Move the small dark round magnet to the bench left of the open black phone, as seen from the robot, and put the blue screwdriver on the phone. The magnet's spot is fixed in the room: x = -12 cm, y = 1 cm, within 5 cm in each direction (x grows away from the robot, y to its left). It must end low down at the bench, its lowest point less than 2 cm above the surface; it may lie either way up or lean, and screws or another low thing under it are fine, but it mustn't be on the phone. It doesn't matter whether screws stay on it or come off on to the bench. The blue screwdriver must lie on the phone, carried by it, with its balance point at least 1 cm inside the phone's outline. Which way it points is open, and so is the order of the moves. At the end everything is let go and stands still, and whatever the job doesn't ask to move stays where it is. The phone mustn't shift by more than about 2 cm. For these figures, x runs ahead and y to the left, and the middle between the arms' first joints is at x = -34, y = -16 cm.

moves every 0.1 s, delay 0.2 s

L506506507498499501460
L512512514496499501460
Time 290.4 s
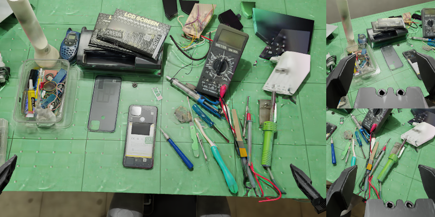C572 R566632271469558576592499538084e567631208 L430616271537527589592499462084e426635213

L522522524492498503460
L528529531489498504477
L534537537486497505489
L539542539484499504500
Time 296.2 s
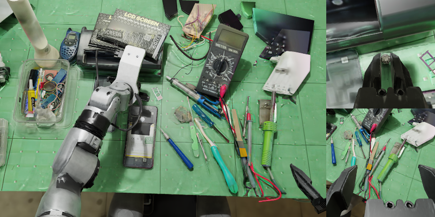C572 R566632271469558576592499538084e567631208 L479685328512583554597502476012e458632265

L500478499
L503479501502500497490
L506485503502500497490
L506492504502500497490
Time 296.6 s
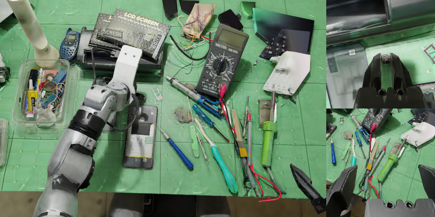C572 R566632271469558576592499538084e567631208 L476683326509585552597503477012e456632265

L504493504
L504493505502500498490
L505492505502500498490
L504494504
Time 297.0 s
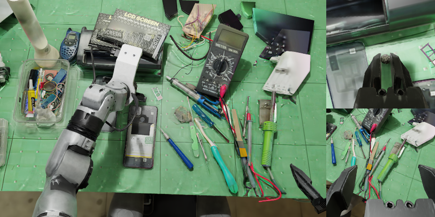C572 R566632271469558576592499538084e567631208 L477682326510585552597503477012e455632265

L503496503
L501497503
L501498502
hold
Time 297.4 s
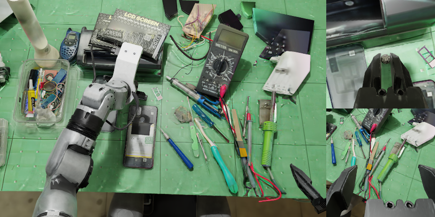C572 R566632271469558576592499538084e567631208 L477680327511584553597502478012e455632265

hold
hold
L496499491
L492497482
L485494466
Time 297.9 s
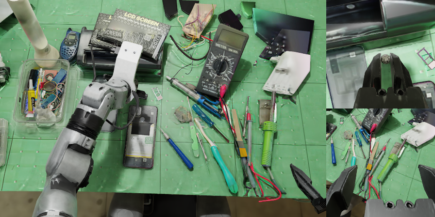C572 R566632271469558576592499538084e567631208 L477680327511584553597502478012e455632264

L482490457
L479488452
L480487452503502499490
L478490452
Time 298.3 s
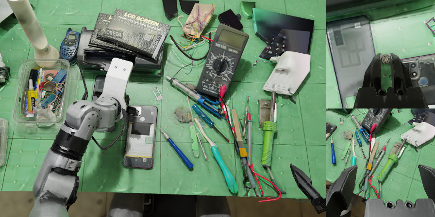C572 R566632271469558576592499538084e567631208 L471680312510585552598502478012e446640253

L478493451
L478497451
L477501451
L481506459
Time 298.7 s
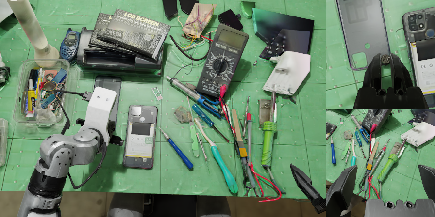C572 R566632271469558576592499538084e567631208 L464679296511584553597502477012e439644239

L484509467
L488512481
L490513488
L495511494
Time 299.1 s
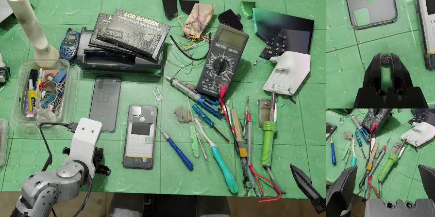C572 R566632271469558576592499538084e567631208 L457682280512584553597500477012e432643222

L495510494
L496507495
L496506494
L496506494
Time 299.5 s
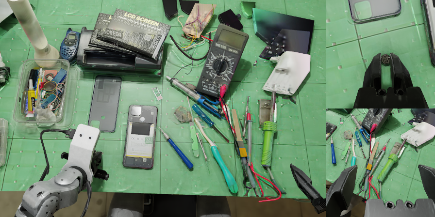C572 R566632271469558576592499538084e567631208 L457684281513582556597500477012e431641219

L496506494
L496505494
L497503496
L498502498
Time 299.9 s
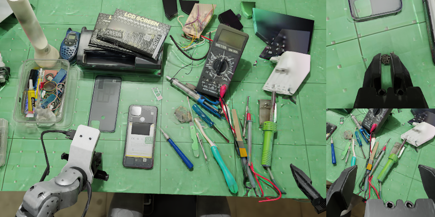C572 R566632271469558576592499538084e567631208 L457685280512583555597501477012e431641218

L498501499
L499501499499499500517
L499501499499499500517
L499501499499500500514
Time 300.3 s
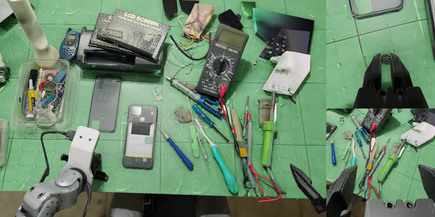C572 R566632271469558576592499538084e567631208 L456685279512583555597501477013e431641218

hold
hold
hold
hold
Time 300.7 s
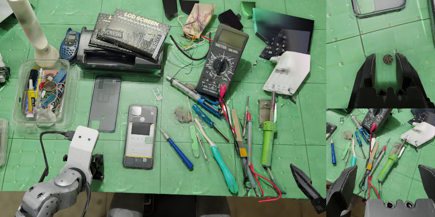C572 R566632271469558576592499538084e567631208 L456685279511583555597502478028e431641218

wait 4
R493503505501500495460 L500495499501501499500
R485506510503501490460 L500489499502501499500
R473511518504501484460 L496478501505502498506
R465515522505501480472 L493469505508503498506
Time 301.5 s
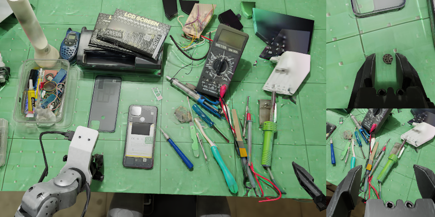C572 R565633272471558576592497538061e568630208 L456685279512583554597501477028e430641218

R453521524502498480484e534421482 L485462506511504497529
R440522526503497485495 L481457508513505496526
R435525528502499491500 L473456511514505496539
R441533521497503495500 L470457515515505495527
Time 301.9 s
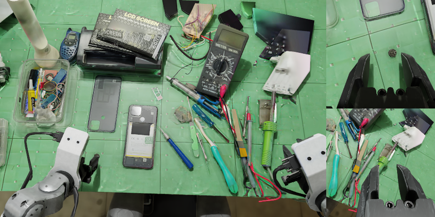C572 R554638281488560579584463541023e573620211 L451675278517579559596500472057e426634213

R454545509488505495500e492527587 L468463516515504496515
R458559498479501494500e475545572 L466468516515503499500
R461563494476498493500 L473475513512503500500
R462556496478496495500 L478481510509502501500
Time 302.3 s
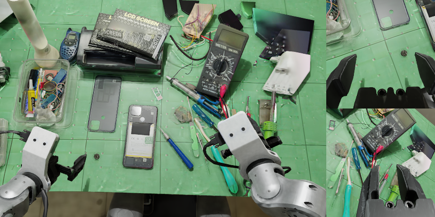C572 R534643291490558581583460539023e576614234 L443666279525571565594496467083e422626208

R465550498479495499500 L486488507506501502500
R464547497479495503500 L491492505504500502500
R469543495479495506500 L495495504503500502500
R472538495480495508500 L495496504502499502500
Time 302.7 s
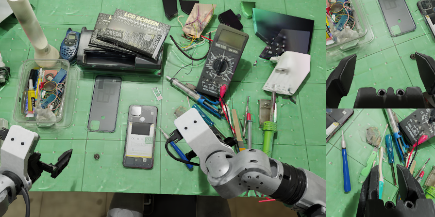C572 R519663289487578562580471553023e565626249 L437662281528566570594497465083e422623206

R480529495483496508500 L495496504502499503500
R482523496486497508500 L496496503502499502500
R487514497491497506500 L497497502
R489509499494498505500 L498498502
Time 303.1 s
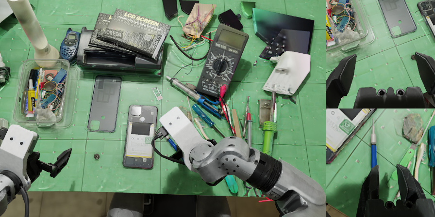C572 R510677285477589539579493561023e558631252 L437661282528566570594498465083e422623206

R493501502498498503500
R494497504
R495495504
R496495504
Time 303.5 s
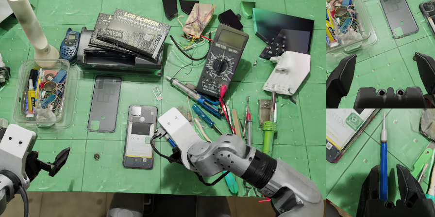C572 R508681284473591531578502562023e557631252 L436661282527565571594500465083e422623206

R496495504
R496495504
R497496503
R498497502
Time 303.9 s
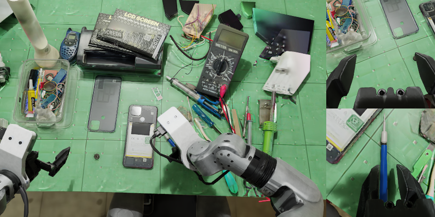C572 R508681284473591531578502563023e557631253 L436660282527565571594500465083e422623206

R498498501
R499499501
hold
hold
hold
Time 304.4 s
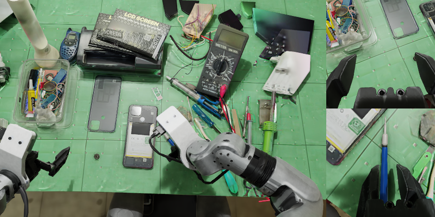C572 R507680284472591532577502563023e557631253 L436660282527565571594500465083e422623206

R502503495
R504507490
R504513490
R502517493
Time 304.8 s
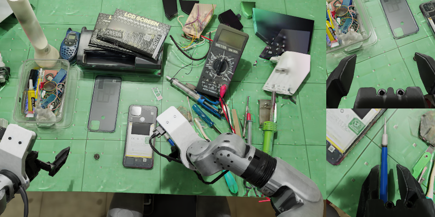C572 R508680284472590532577502563023e557631252 L436660282527565571594500465083e422623206

R501515497
R501513498
R501509497
R501507497
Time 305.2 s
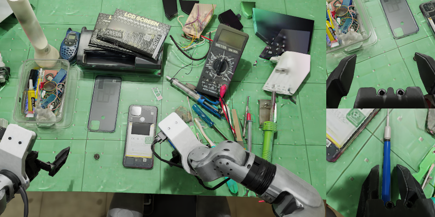C572 R508684283471590533577501563023e558633250 L436660282527565571594500465083e422623206

R501505497
R501504497
R501503496499500500483
R501503496499500500483
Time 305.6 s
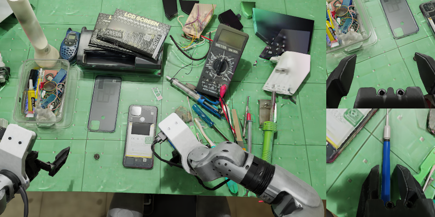C572 R508685283472590533577501563023e557633250 L436660282527565571594500465083e422623206

R501503497499500500492
R501502498
R501502498
R501502498
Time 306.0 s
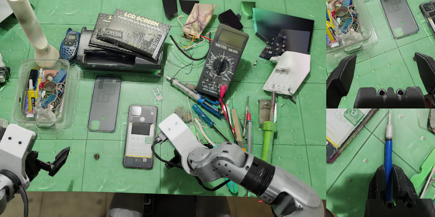C572 R508686283471590533577502563010e558633250 L436660282527565571594500465083e422623206

R501502498
R501502498
R501498498
R501494498
R501489498
R500484500
R498484503
R498487504
R498491504
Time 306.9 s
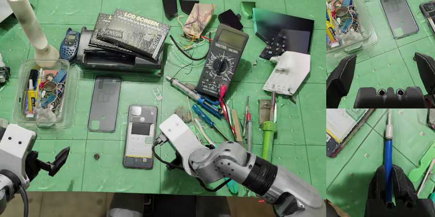C572 R509683281473591531577501563010e558632250 L436660282527565571594500465083e422623206

R498494504
R498495504
R498495504
R498495504
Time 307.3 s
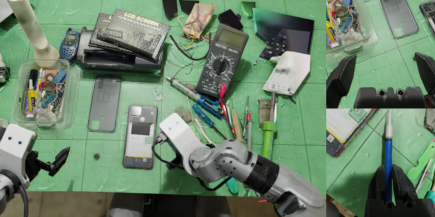C572 R509682281472591531577502564010e558632250 L436660282527565571594500465083e422623206

R498496503
R499498501
hold
hold
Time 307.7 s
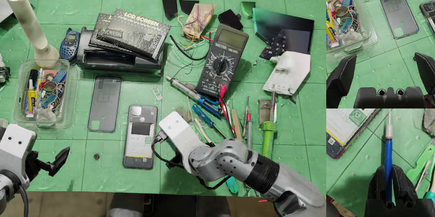C572 R508681282472590532577502563010e558632251 L436660282527565571594500465083e422623206

hold
hold
R488499505500505500490
R476497509500510500490
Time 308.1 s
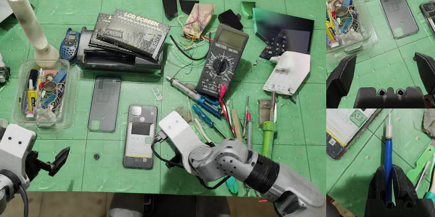C572 R508681282472590532577502564010e557632251 L436660282527565571594500465083e422623206

R462498514499515500491
R460500518499519499491
R461504518499519499491
R466508516499519498491e451508503
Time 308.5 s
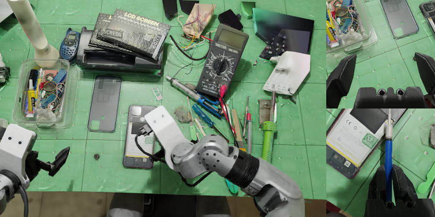C572 R498679285474590536584502555010e548635254 L436660282527565571594500465083e422623206

R477512513500515497491e462505499
R484513511501512498491
R497513509501508497491
R496509504501504499491
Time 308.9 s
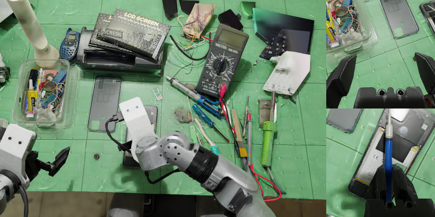C572 R485681289481591538593503537010e532638255 L436660282527565571594500465083e422623206

R499505502
R498502500
R498501499
R498501499
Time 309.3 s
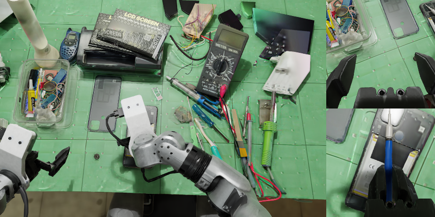C572 R485684291485591540595502531010e530638255 L436660282527565571594500465083e422623206

R499501498
R499501498
R499501499
R499501499
R499501499
hold
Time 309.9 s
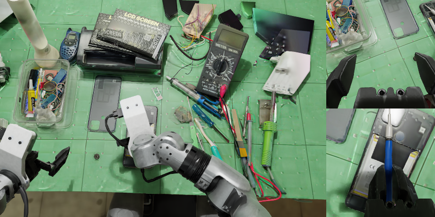C572 R484684291486590540595501531010e530638255 L436660282527565571594500465083e422623206

R500501499499500500517
R500501499499500500517
R500501499499500500513
hold
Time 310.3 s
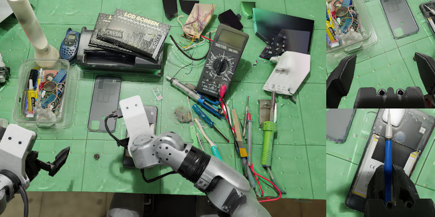C572 R484684292486590541595501531018e530638255 L436660282527565571594500465083e422623206

hold
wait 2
R501494499500499501500
R502488499501500502500
R508478500502500504510
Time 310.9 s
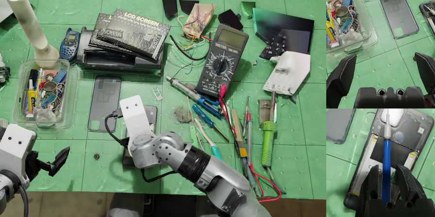C572 R485684292486590541595500532025e530638255 L436660282527565571594500465083e422623206

R513471502503501506510
R526468503504500508530
R534468502505500509526
R541471503506500509538e539503484
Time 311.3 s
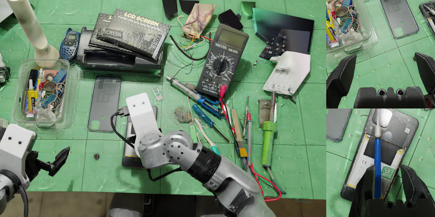C572 R489678292483589542595503531040e535638254 L436660282527565571594500465083e422623206

R541474503506500510526e538501481
R539479505506500509514
R537482506506500508500
R525486504505499507500
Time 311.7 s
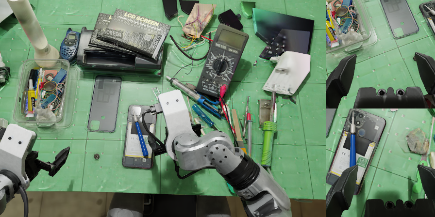C572 R504671292476585547595510531083e548639249 L436660282527565571594500465083e422623206

R520489505504500505500
R510492505503501502500
R506495504e500502497
R502496502
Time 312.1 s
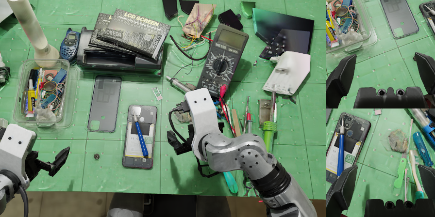C572 R513667293469581549593516532083e557637245 L436660282527565571594500465083e422623206

R503497502
R505498502
R503498502
R502498501
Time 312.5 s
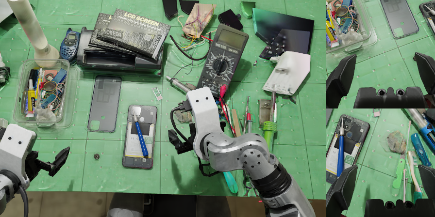C572 R513667293469581550593516532083e557637245 L436660282527565571594500465083e422623206

R502498501
hold
hold
hold
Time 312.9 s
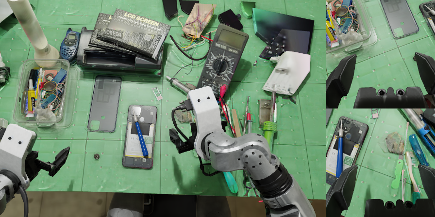C572 R513666294470581551594515532083e557637244 L436660282527565571594500465083e422623206

hold
hold
hold
hold
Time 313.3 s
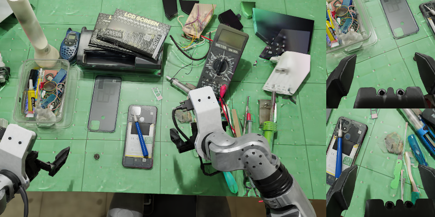C572 R513666294470581551594515531083e557637244 L436660282527565571594500465083e422623206

hold
hold
hold
hold
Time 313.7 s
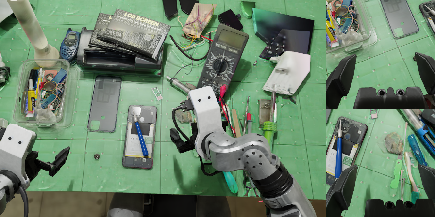C572 R514666294470581551594515531083e557637244 L436660282527565571594500465083e422623206

hold
hold
hold
hold
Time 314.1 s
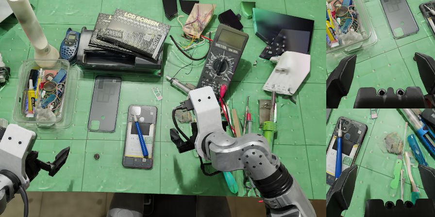C572 R514666294470581551594515531083e557637244 L436660282527565571594500465083e422623206

done
